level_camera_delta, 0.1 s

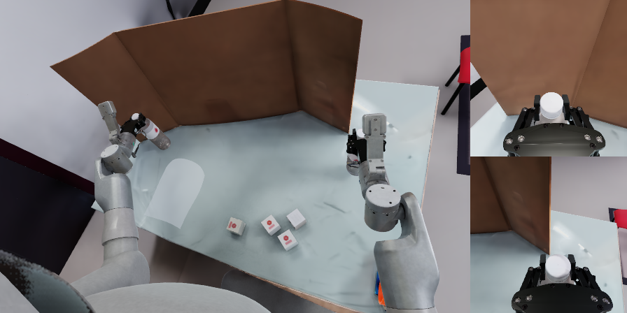R 144 683 393, 9 39 92, 99 0 -10, 32. L -606 687 611, -18 36 92, 98 0 19, 31. Camera 919, -26 84 47, 95 30 0

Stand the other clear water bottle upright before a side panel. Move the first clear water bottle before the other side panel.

R469491545503495500495 L467493529502492500494
